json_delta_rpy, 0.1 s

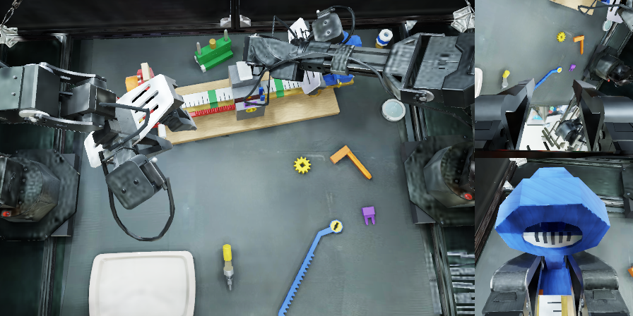R 239 -213 148, 14 -86 -50, -99 -16 -2, 18. L 16 94 351, 5 -51 -86, 38 -78 49, 43. Camera -171 13 885, 27 -1 -96, -3 -100 0

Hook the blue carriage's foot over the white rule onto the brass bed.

{"right": {"position": {"x": 0.1, "y": 0.0, "z": -2.1}, "grip": 0.00}, "left": {"grip": 0.68}}
